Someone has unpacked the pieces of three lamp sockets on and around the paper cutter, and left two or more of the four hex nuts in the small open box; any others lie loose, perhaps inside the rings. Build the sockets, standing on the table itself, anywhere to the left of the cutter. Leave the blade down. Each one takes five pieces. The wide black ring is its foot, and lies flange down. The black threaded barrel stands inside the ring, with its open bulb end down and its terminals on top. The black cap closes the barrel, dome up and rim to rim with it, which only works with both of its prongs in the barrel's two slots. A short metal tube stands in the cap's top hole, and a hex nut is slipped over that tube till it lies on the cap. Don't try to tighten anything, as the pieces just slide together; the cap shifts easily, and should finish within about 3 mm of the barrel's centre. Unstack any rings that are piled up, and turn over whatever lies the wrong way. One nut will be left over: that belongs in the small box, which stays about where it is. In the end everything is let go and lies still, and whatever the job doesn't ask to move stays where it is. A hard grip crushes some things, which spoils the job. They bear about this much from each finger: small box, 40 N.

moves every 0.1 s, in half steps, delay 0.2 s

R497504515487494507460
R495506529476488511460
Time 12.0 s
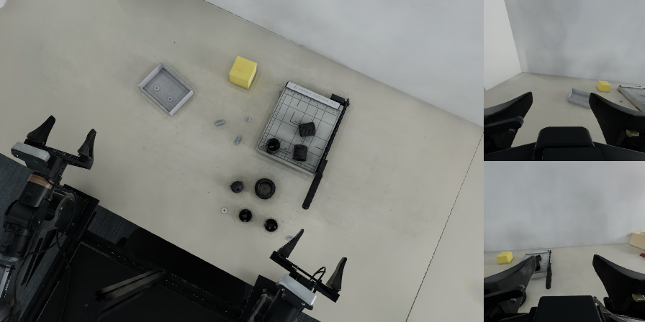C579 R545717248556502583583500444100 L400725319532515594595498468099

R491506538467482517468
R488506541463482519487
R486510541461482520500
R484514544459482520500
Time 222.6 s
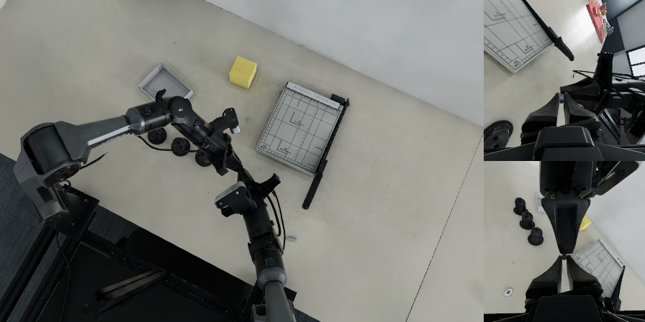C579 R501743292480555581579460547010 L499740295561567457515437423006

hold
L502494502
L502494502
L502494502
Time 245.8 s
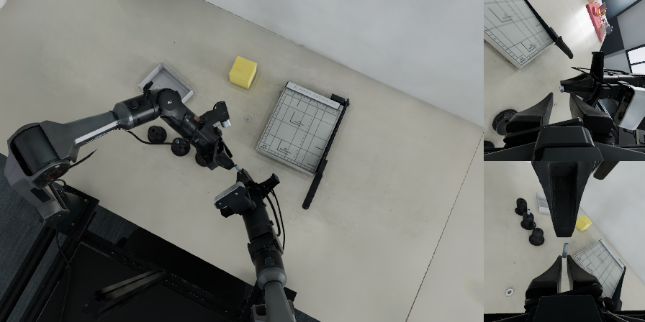C579 R500743292479555581579460547007 L494735297560567457515437423028

L514512489
L514512489
L515510491
L512510490500500500492
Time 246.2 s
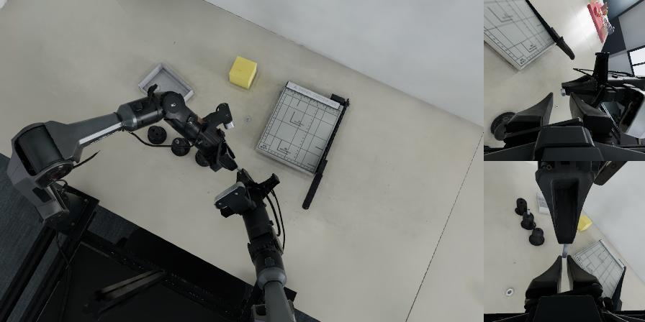C579 R500743292479555581579460547007 L496738296560568458516438423028

L510508490500502500492
L506506491
L505504493
L503500493
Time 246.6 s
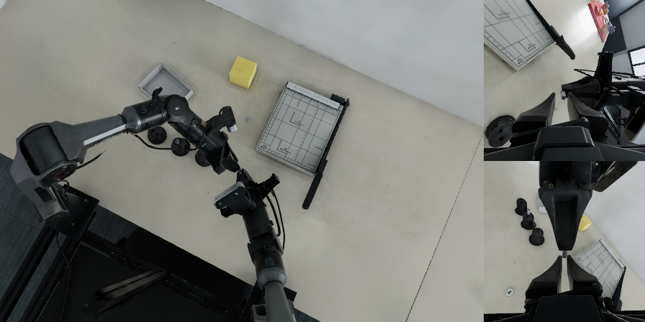C579 R500743292479555581579460547007 L497739295559568457516438423020

L503500495
L503500495
L501500496
L501500496500500500480
L502500498500500500480
L500502500500500500494
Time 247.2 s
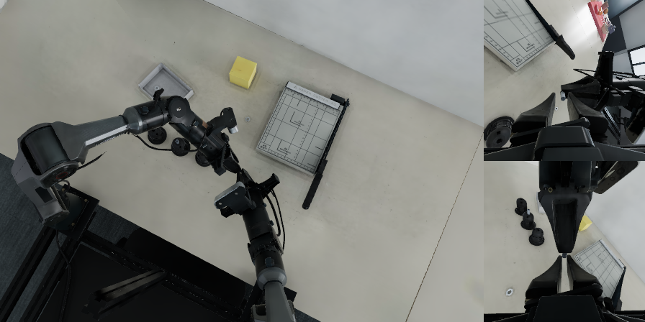C579 R500743292480556581579460547007 L498739294560568457515438423007

L498502500500500500495
L498502500500500500495
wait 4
R500500500500498500516
R500500498500498500516
R498500500500500500511
hold
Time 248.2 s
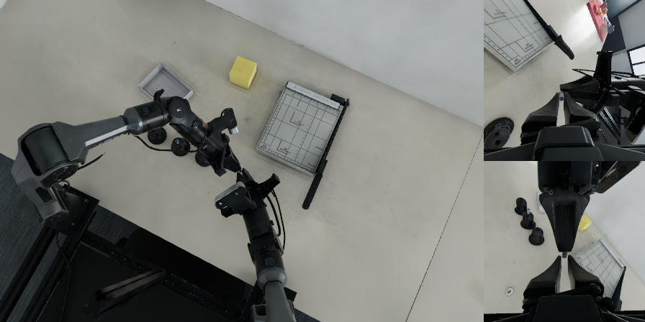C579 R500743292479556580578460548020 L498740294560568457515438423007

hold
hold
hold
R505500483494502501500 L485494505501500504495
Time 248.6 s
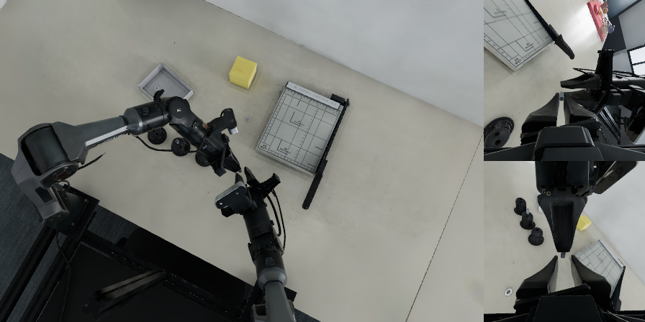C579 R501743292480555581579460547021 L498740294560568457515438423007

R510498468491504504500 L468492512502500510495
R514486457494502501500 L454502523511494516495
R517480450497500496500 L445512533519490523495
R515490462 L441528532528488527495
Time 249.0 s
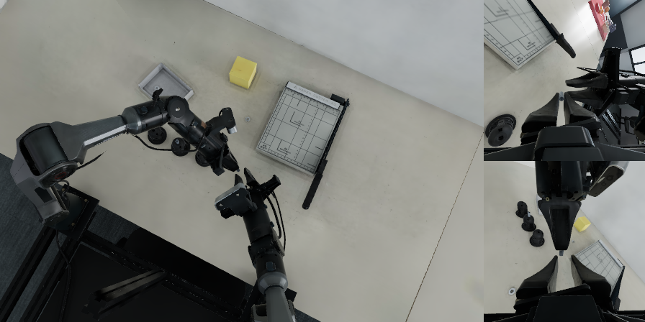C579 R501740290479555581580462547021 L494740296557571459518440422007

R512504477495502495500 L441538532534488528495
R510514488493502497500 L439540534540488527495
R510516490493504497500 L439536530541492525495
R509516492496502499500 L459520522530494517495
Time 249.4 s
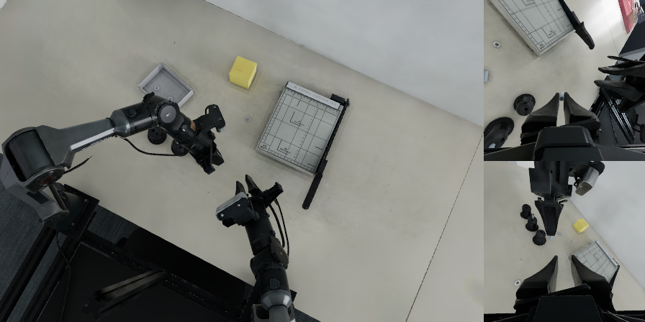C579 R501737286478554582579460547021 L484746301547585474531457415007

R509514492495502497500 L464512523531496512495
R507512493 L466508525532498510495
R504506497 L468506523532498508495
R504504497 L472504524531500504495
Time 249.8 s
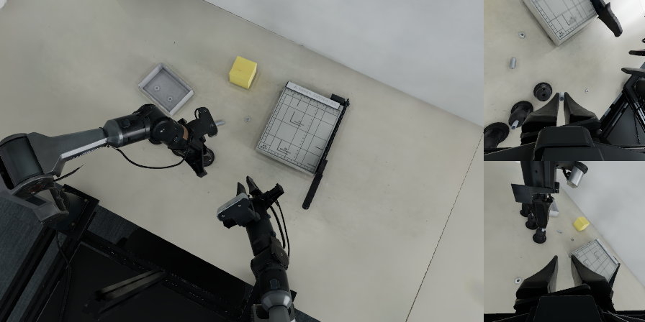C579 R502738286479555581579460547021 L476750304538592490536475410007

L477502521531500502495
L481498520529502501495
L489496514522500500495
L496498509516500497495
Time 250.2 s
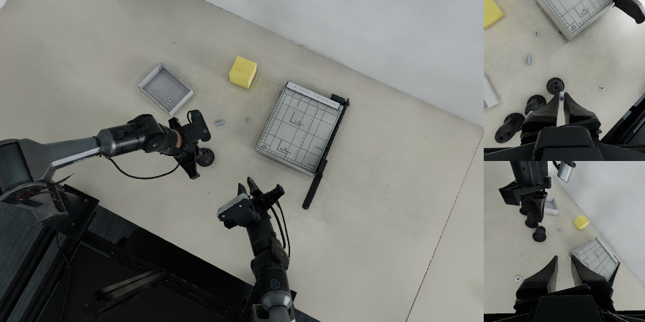C579 R503739285480556581579460547021 L471752307534594504537491407007

L502502502512500498495
L506506499511502496495
L506508497509502496495
L504504499507502497495
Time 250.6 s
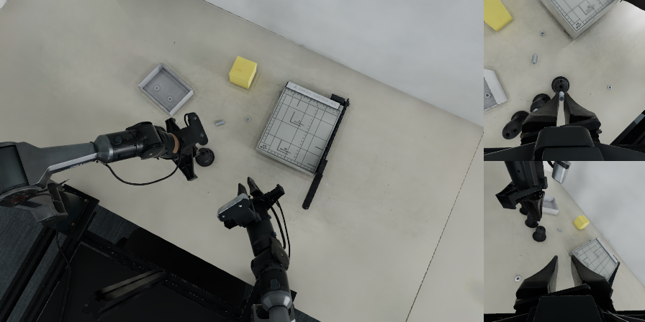C579 R503738285480556581578460547021 L470753307534594510537497407007

L504500501506500497495
L504496501
L504496501
L504496501
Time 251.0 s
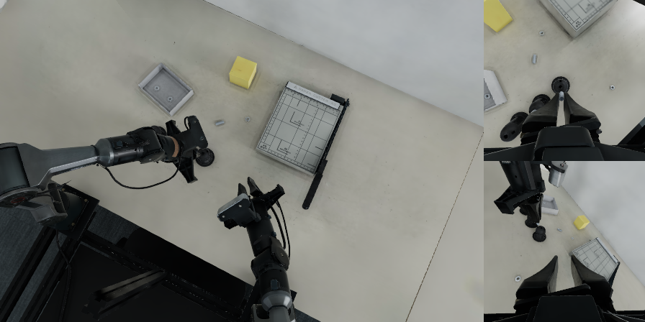C579 R503738285480556581578460547021 L470755307534593512537499407007

L504494501
L504494501
L502496502
L502496502
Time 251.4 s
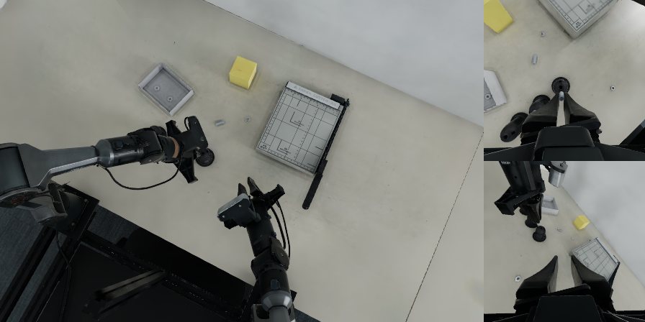C579 R503738285480556581578460547021 L470755307535593513536499407007

L502496502
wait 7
L503500506
L508502511500498500495
L513506514
L515512513500498500495
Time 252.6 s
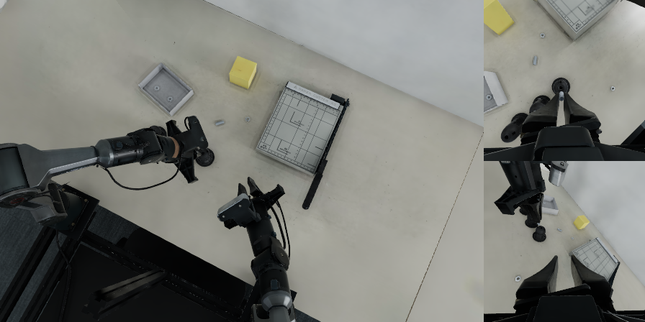C579 R503738285480556581578460547021 L471754307536592514536500407007

L510516508
L507516505
L507516503
L507516503
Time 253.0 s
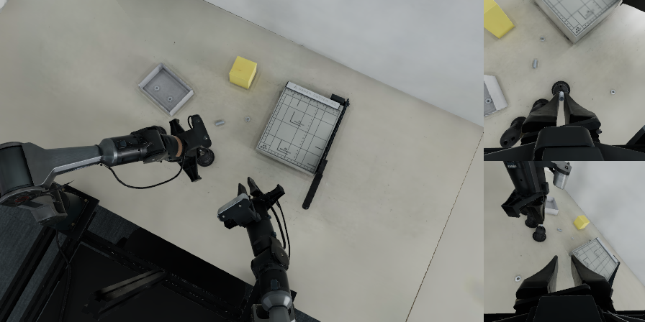C579 R503738285480556581578460547021 L473755308536592514536500407007

L503518504
L502516502
L500516502
L498516500
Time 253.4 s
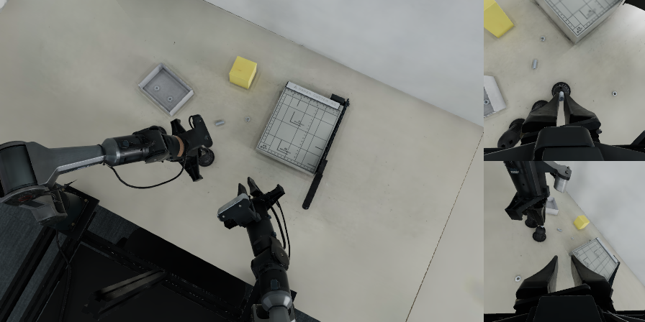C579 R503738285480556581578460547021 L474756309536592514537500407007

L496518499
L494518499
L491518498
L491518498
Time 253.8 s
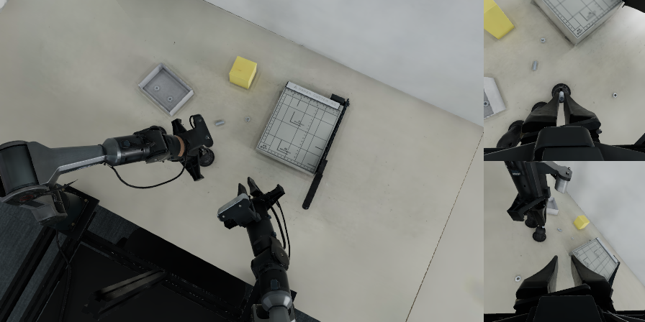C579 R503738285480556581578460547021 L474756309537592515537500407007

L493516497
L494514499
L494514499
L496512499
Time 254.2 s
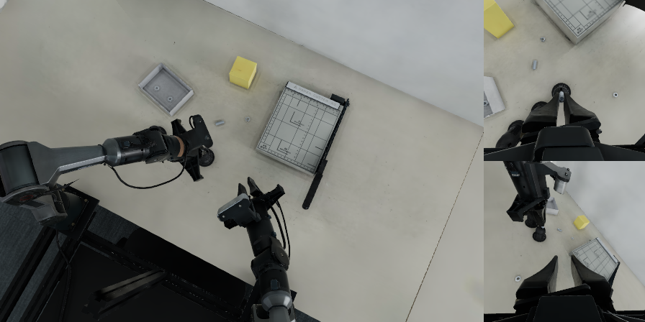C579 R503738285480556581578460547021 L474757309537592514537500407007

L496508499
L498504500
hold
hold
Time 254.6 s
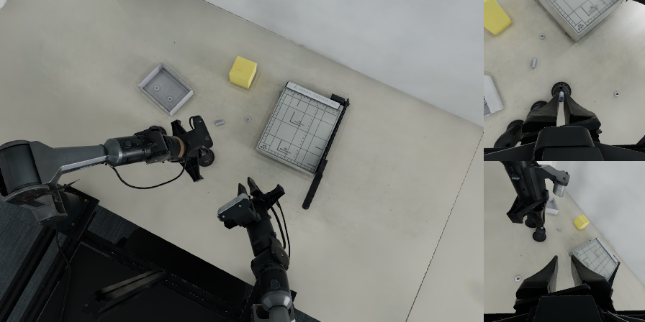C579 R503738285480556581578460547021 L473758308536592514537500407007

hold
L498502500
L496502499
L494502499
L494502499498500502495
L491504498499500504495
L491504496497500507495
L491506496498500509495
L491506496496500511495
L491506498494500513495
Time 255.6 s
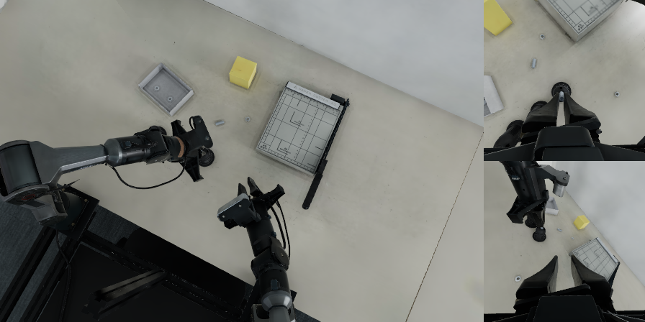C579 R503738285480556581578460547021 L473758309536592514537500407007

L491508498495500515495
L491508498493500516495
L491508498493500516495
L493510497493500518495
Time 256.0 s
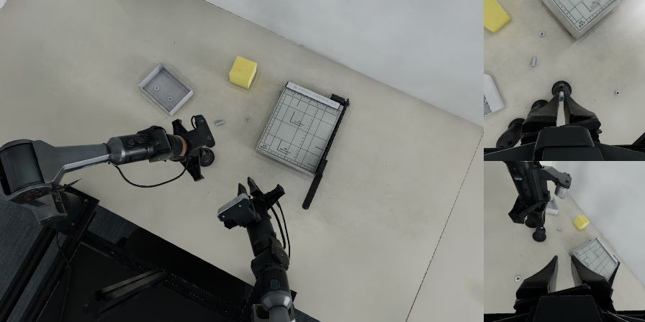C579 R503738285480556581578460547021 L473758309531594512537500407007

L493510497493500518495
L493510497493500518495
L493512497493500518495
L493512497493500518495
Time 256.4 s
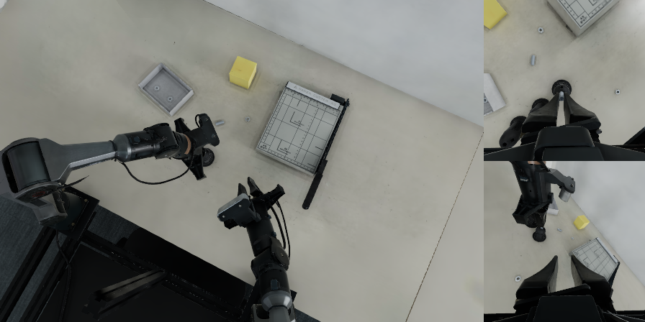C579 R503738285480556581578460547021 L474758309525596510537500407007

L496512499494500513495
L498512498496500509495
L498512498497500507495
L496512499
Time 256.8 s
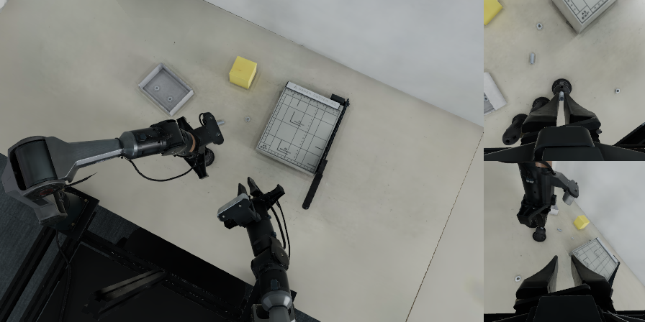C579 R503738285480556581578460547021 L474758309520598508537500407007

L496512499
L496512499
L496512499
L496510499
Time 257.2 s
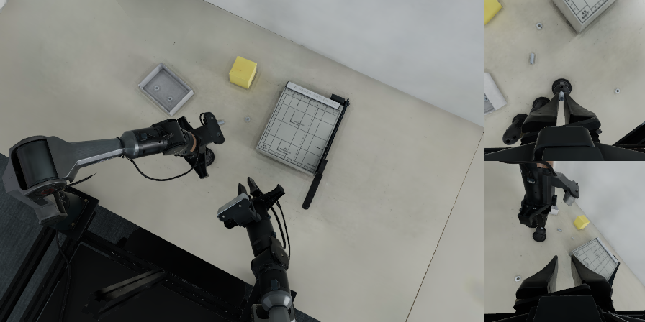C579 R503738285480556581578460547021 L474758309520598508537500407007

L495510497
L495510497
L496510499
L496510499
L496510499
L496510499
L495510497
L495510497
L496510499
L496510499
L496510499
L495510497
L493506497
L493504497
L491500496
L491494496
L491490496
L489486496
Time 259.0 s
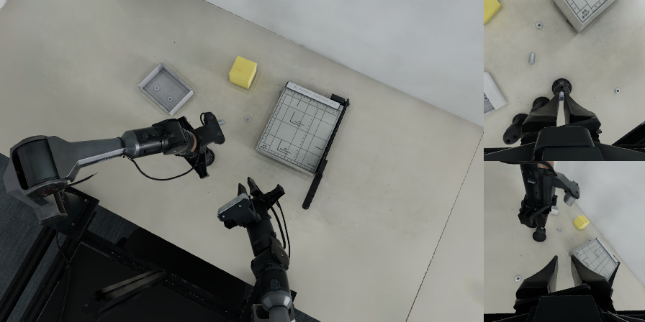C579 R503738285480556581578460547021 L474758309519598507537500407007

L493484497
L493482497
L500480502503500493495
L509478504507500482495
L509474506510500476495
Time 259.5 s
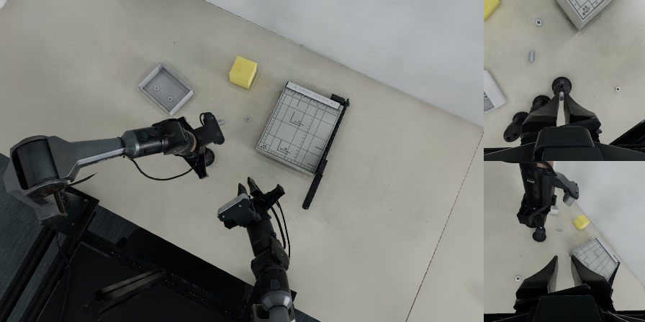C579 R503738285480556581578460547021 L473758308517598507537500407007

L509470504511500473495
L505466505511500473495
L505468505511500473495
L505468503511500471495
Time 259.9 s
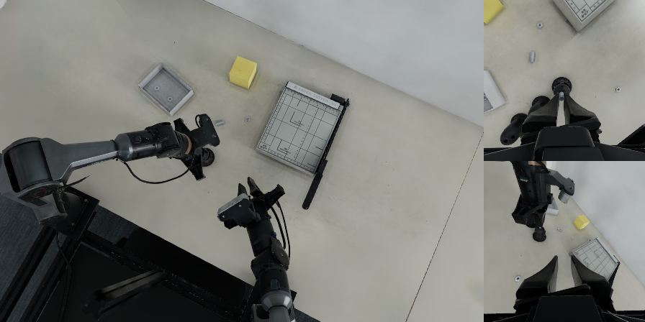C579 R503738285480556581578460547021 L472758308526596510537500407007

L503468506511500471495
L503466506511500473495
L505466505511500473495
L505466505509498472495
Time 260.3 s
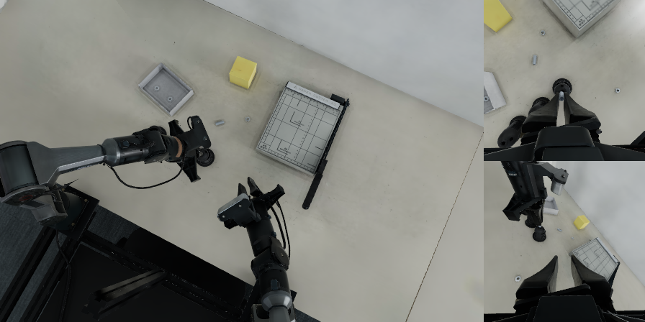C579 R503738285480556581578460547021 L471757308536592515537501407007

L503466506511498471495
L501470504508498478495
L498476500503498485495
L498478500502500491495
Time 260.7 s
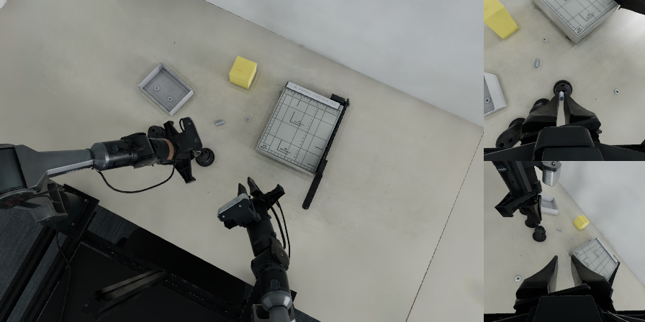C579 R503738285480556581578460547021 L470756308545588518537501407007

L500478502502500491495
L505476503502498491495
L507474505502498491495
L507474505502498491495
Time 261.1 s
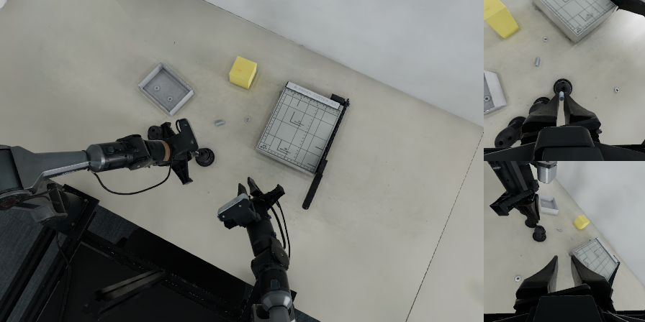C579 R503738285480556581578460547021 L469757308545588518537500407007

L507474505502498491495
L507480505503498493495
L505488503
L504492501
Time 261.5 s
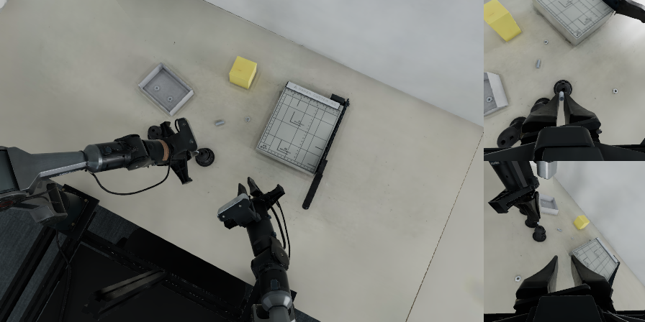C579 R503738285480556581578460547021 L469754308547586519537500407007

L502496502
hold
hold
hold
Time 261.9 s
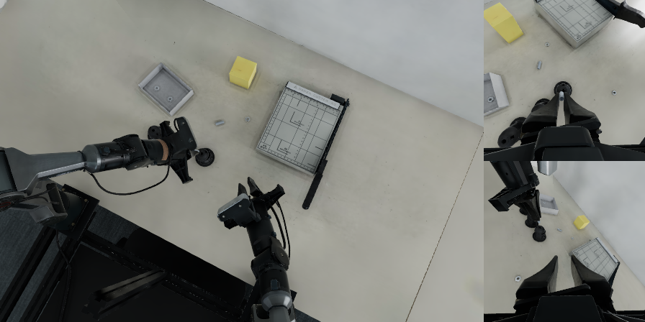C579 R503738285480556581578460547021 L469754308548586519538500408007

hold
hold
hold
hold
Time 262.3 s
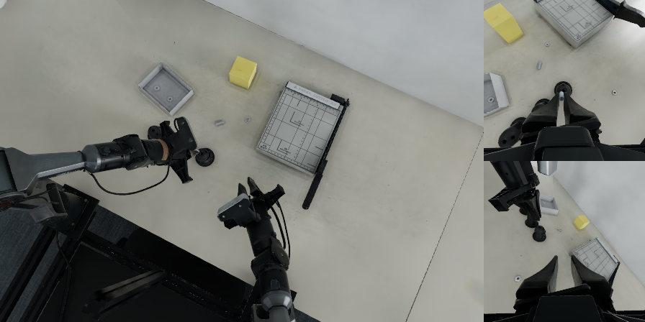C579 R503738285480556581578460547021 L469754308548586520538500407007

L506502499
L510504498500500498495
L512510498
L513516495
L509518494
L507518495
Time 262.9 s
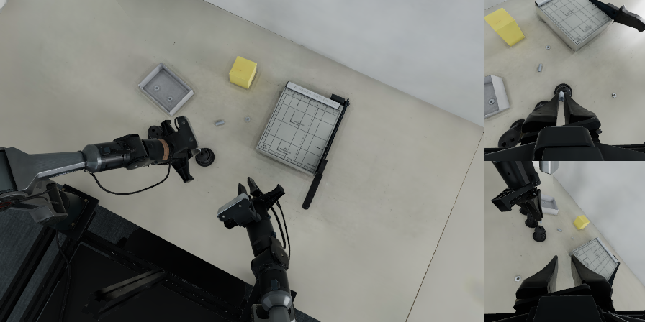C579 R503738285480556581578460547021 L471754309549585520539500408007

L505520495
L503520495499504504495
L501520494
L501518494
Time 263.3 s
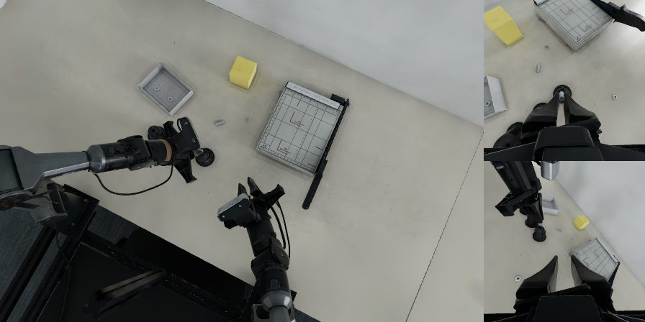C579 R503738285480556581578460547021 L472755309549585520539500408007

L499516494
L499516494
L497518494
L495518493
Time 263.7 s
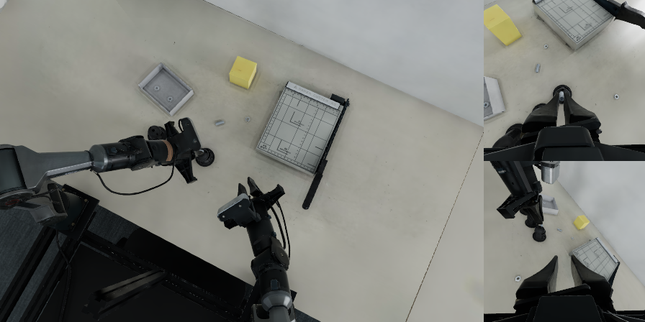C579 R503738285480556581578460547021 L472756309549585520538500407007

L495518493
L492518491
L492520491
L492520491497500505495
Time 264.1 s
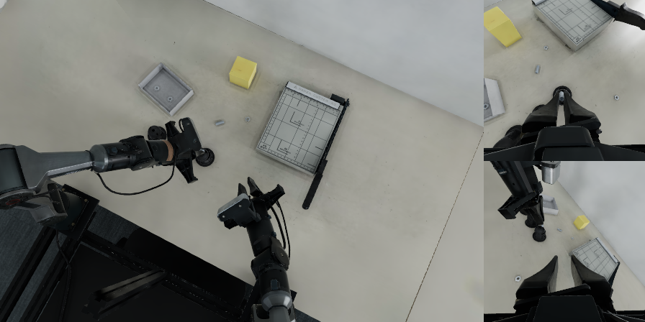C579 R503738285480556581578460547021 L473756309550584520537500407007

L492518491497500505495
L493514493
L495508497
L498504498
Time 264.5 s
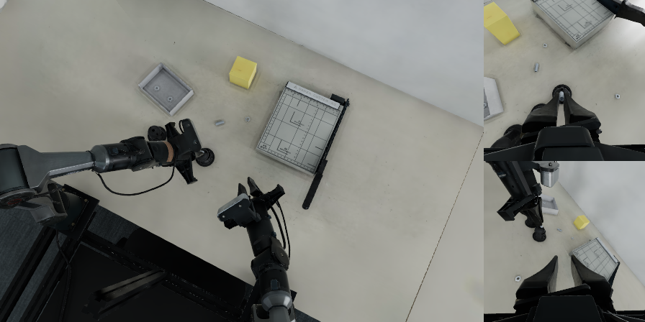C579 R503738285480556581578460547021 L472758308549585520537500407007

hold
hold
hold
hold
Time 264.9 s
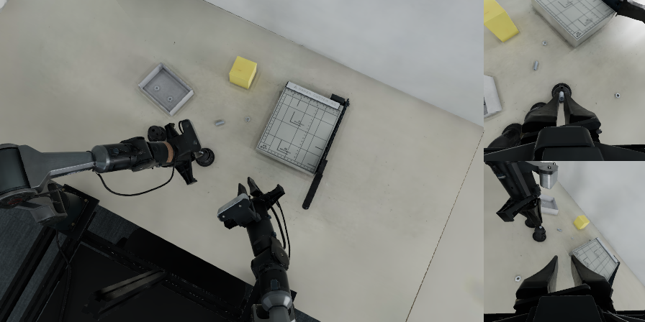C579 R503738285480556581578460547021 L472758308548586519538500407007

L498500498
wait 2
L498500498500500502495
L496502499499500504495
L494502499496500509495
L492504500495500515495
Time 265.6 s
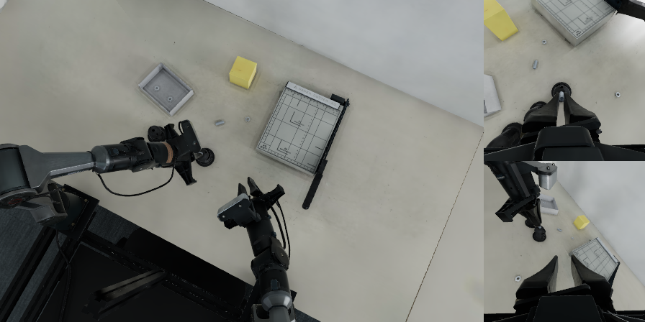C579 R503738285480556581578460547021 L471758308548586519538500407007

L494504499493500518495
L496504501494500520495
L498502502494500520495
L501500504493500518495
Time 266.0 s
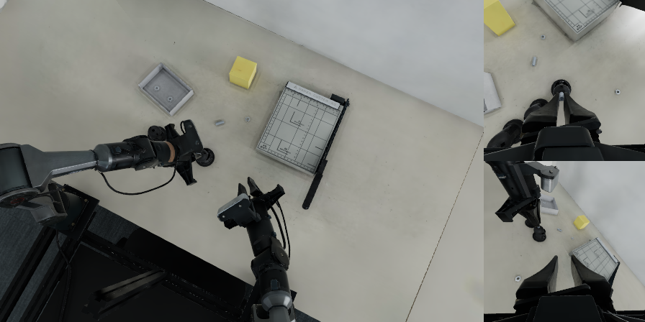C579 R503738285480556581578460547021 L470759307541590516537500407007

L501500504493500518495
L501500504494500520495
L501500504494500520495
L501500504494500520495
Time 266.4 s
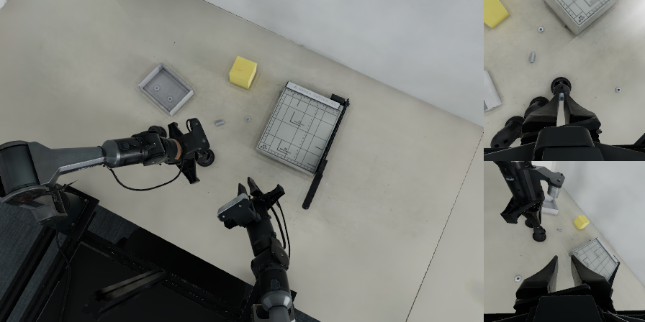C579 R503738285480556581578460547021 L471760307532594512537499407007

L501500504494500520495
L501500504494500520495
L503498506496500513495
L505498507
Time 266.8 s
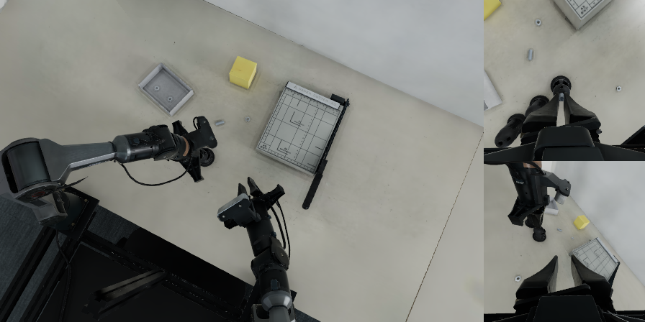C579 R503738285480556581578460547021 L472760307523597508537499407007

L505498507
L501498506
L499498504
L499498504
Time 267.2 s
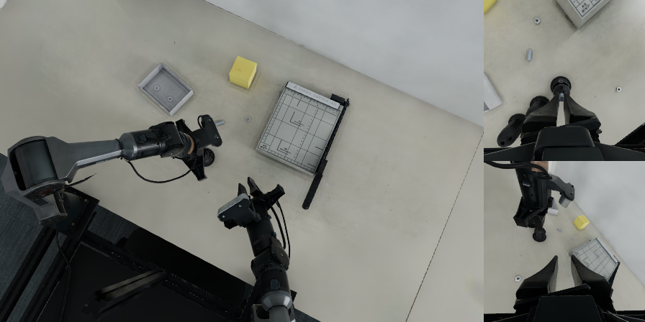C579 R503738285480556581578460547021 L473760308521598507537499407007

L497498505
L499498504
L499498504
L498498502
hold
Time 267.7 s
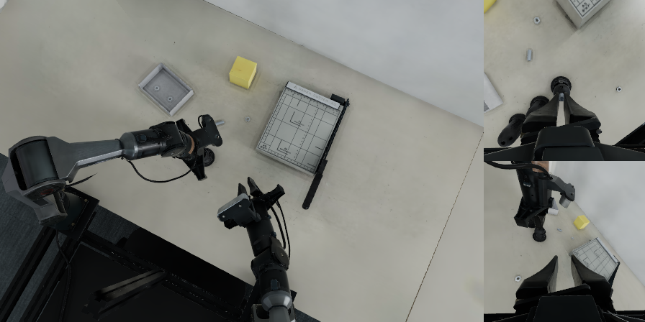C579 R503738285480556581578460547021 L473760308520598507537499407007

hold
hold
hold
hold
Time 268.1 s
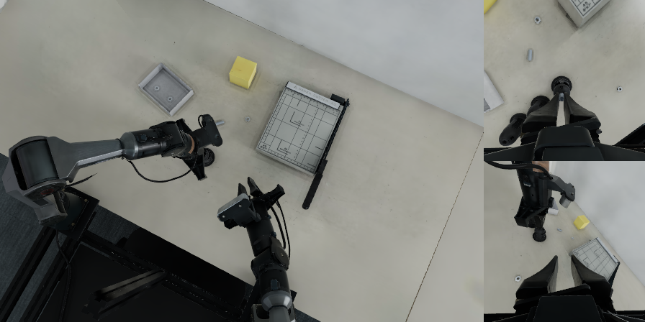C579 R503738285480556581578460547021 L473760308519598507537500407007

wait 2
L498500500498500502495
L500498500499500504495
L500498502497500507495
L502500502497500507495
L502502502497500507495
L504502501
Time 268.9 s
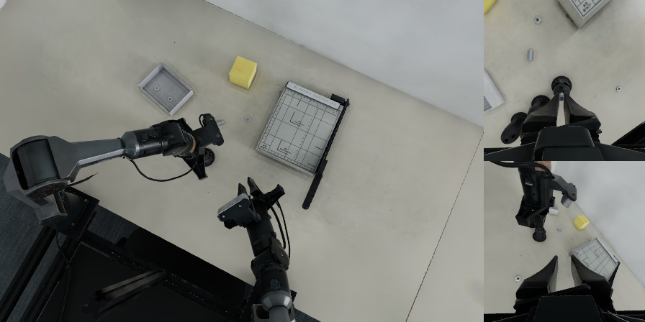C579 R503738285480556581578460547021 L473759308517598506537500407007

L507502503
L505502503
hold
hold
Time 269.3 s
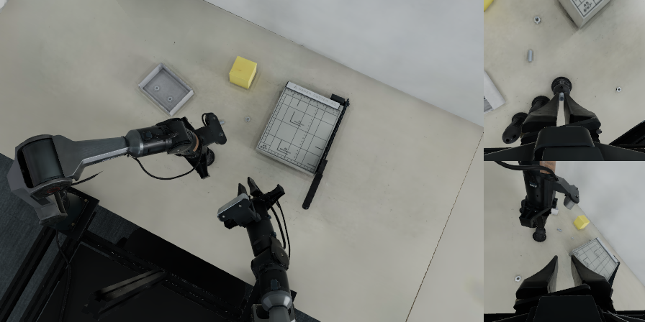C579 R503738285480556581578460547021 L474759309515599506537500407007

hold
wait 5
L500500498500500500531
L500500498500500500531
L500500500500500500521
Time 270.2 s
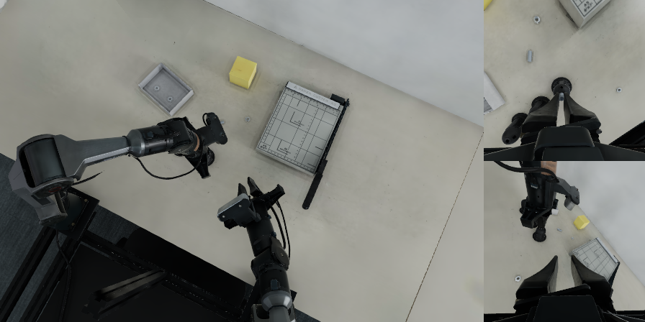C579 R503738285480556581578460547021 L474759309515599506537500407015

hold
hold
hold
hold
